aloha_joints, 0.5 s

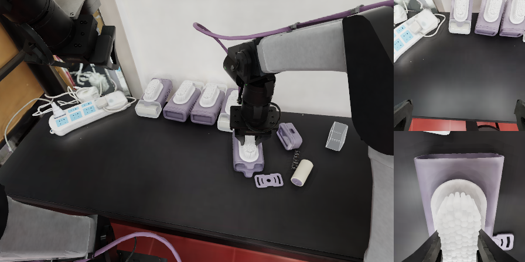R joints 32 115 83 -57 -2 28, 316 -25 67, 0 3 -100, 8 -100 -3, 27. L joints 13 74 89 -79 5 12, 273 276 312, 45 1 -89, 0 -100 -1, 90. Camera -81 0 562, 64 17 -75, 16 -98 -8
[0.228, 1.298, 1.561, -1.376, 0.095, 0.208, 1.00, 0.559, 2.014, 1.453, -0.992, -0.030, 0.480, 0.30]

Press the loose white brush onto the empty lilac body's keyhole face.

[0.228, 1.298, 1.561, -1.376, 0.095, 0.208, 1.00, 0.557, 2.019, 1.434, -0.967, -0.030, 0.469, 0.70]
